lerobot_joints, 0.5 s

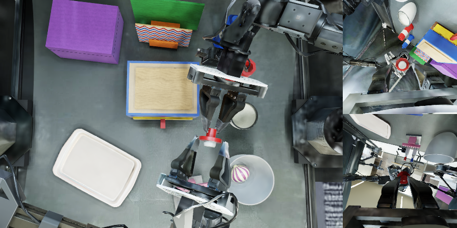R joints -32 7 17 61 92 43, 8 -97 236, -86 28 -42, -15 -94 -31, 17. L joints -25 37 -24 71 86 33, -26 -91 239, 85 -40 -34, 9 74 -66, 58. Camera -5 -1 700, 8 -3 -100, 0 -100 3
{"right_j1.pos": -32.3, "right_j2.pos": 7.2, "right_j3.pos": 16.5, "right_j4.pos": 61.1, "right_j5.pos": 91.6, "right_j6.pos": 42.8, "right_grip.pos": 27, "left_j1.pos": -24.6, "left_j2.pos": 36.7, "left_j3.pos": -24.4, "left_j4.pos": 70.7, "left_j5.pos": 85.8, "left_j6.pos": 33.1, "left_grip.pos": 94}

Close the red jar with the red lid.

{"right_j1.pos": -32.3, "right_j2.pos": 7.2, "right_j3.pos": 16.5, "right_j4.pos": 61.2, "right_j5.pos": 91.6, "right_j6.pos": 42.8, "right_grip.pos": 0, "left_j1.pos": -26.5, "left_j2.pos": 36.4, "left_j3.pos": -25.3, "left_j4.pos": 70.0, "left_j5.pos": 88.1, "left_j6.pos": 33.6, "left_grip.pos": 97}
